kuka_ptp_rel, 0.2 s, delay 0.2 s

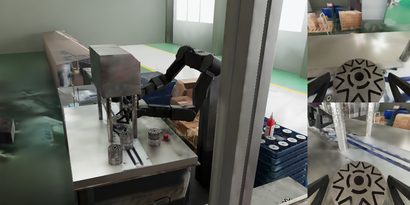R joints -20 38 35 -82 -40 19 5, 508 -193 32, 75 62 -24, 64 -77 0, 99. L joints 29 -1 -15 69 8 6 -21, 646 108 66, 96 -14 -24, -14 -99 0, 99. Camera 1005 1739 780, -33 -88 -34, -94 35 0

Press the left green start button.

R: PTP_REL {A1 0.80, A2 3.16, A3 -1.46, A4 -6.51, A5 -3.59, A6 -2.40, A7 6.63}
R: GRIP(99.4)
L: PTP_REL {A1 -4.05, A2 -1.03, A3 -0.06, A4 7.04, A5 -0.38, A6 0.62, A7 -2.88}
L: GRIP(99.8)
